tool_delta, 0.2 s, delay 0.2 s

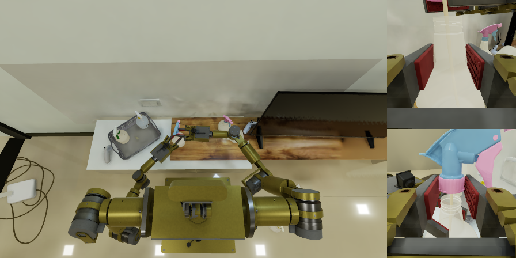R -122 1165 472, -99 8 8, 9 4 100, 30. L -126 1221 468, 67 7 74, 74 1 -67, 36. Camera 1410, -2 92 39, 100 2 0

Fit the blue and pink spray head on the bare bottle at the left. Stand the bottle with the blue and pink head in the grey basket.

R495499501500500500470 L500503501499500501464
